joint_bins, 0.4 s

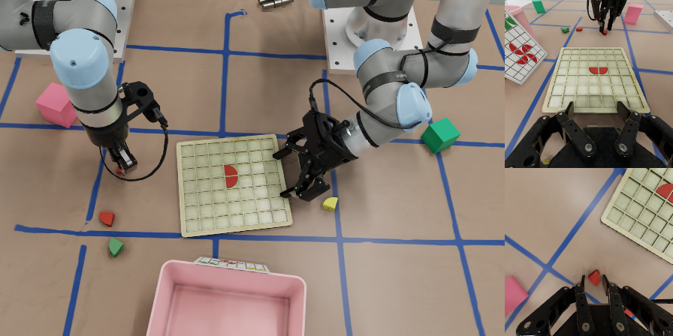R joints 95 -79 132 -143 -90 -123, 409 -205 20, 0 1 -100, 79 61 0, 39. L joints -81 -113 -140 -17 45 90, 422 117 10, 10 -70 -71, -99 -14 0, 89. Camera 866 10 817, -50 6 -87, 0 100 7

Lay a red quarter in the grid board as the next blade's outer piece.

129 128 127 129 126 129 0 128 128 128 128 128 128 255
